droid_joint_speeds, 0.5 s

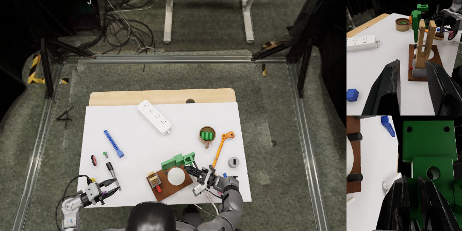R joints -34 -33 41 61 -88 -50 -69, 260 -97 126, 45 89 -7, 14 0 99, 12. L joints 23 51 18 -6 -39 -11 -67, 189 184 218, 47 -85 -25, -88 -48 0, 27. Camera 65 -42 1196, 38 0 -92, -3 -100 -1

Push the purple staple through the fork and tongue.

[0.10, -0.03, 0.00, -0.24, -0.02, 0.16, 0.06, 1.00, 0.00, 0.00, 0.00, 0.00, 0.00, 0.00, 0.00, 0.67]
